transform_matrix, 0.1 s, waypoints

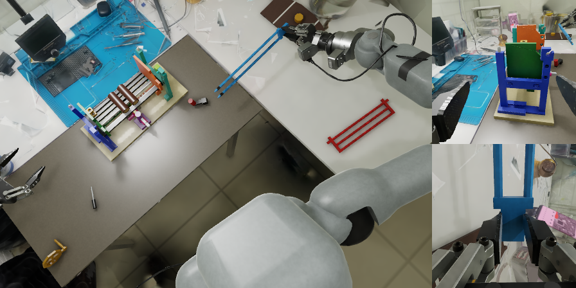R 512 -502 110, 84 25 -49, 47 13 87, 24. L 525 329 213, 40 -90 -17, -91 -41 1, 84. Camera 98 34 1074, 22 -14 -96, -55 -84 0
right matrix: -0.281 0.473 0.835 0.512 0.960 0.131 0.249 -0.502 0.008 0.871 -0.491 0.110; gripper: 0.024
left matrix: 0.077 -0.911 0.405 0.525 -0.154 -0.412 -0.898 0.329 0.985 0.007 -0.172 0.213; gripper: 0.084

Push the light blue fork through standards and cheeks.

right matrix: -0.279 0.185 0.942 0.582 0.960 0.048 0.275 -0.439 0.006 0.982 -0.191 0.128; gripper: 0.000
left matrix: 0.072 -0.913 0.402 0.525 -0.157 -0.409 -0.899 0.330 0.985 0.001 -0.172 0.212
